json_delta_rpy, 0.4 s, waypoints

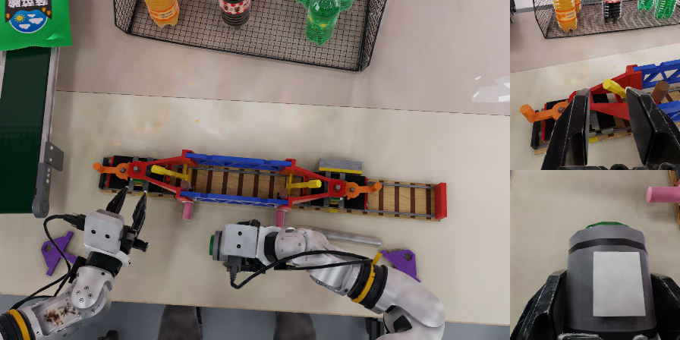R 215 19 36, 4 70 -72, 100 -6 -1, 52. L 282 171 138, 94 -21 -27, -23 -97 -6, 26. Camera 139 -29 850, 26 1 -97, 3 -100 0

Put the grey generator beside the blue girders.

{"right": {"position": {"x": -0.3, "y": 3.5, "z": -13.2}, "rotation": {"roll": 0.6, "pitch": 0.1, "yaw": 0.2}, "grip": 0.14}, "left": {"rotation": {"roll": 0.1, "pitch": 0.0, "yaw": 0.0}}}
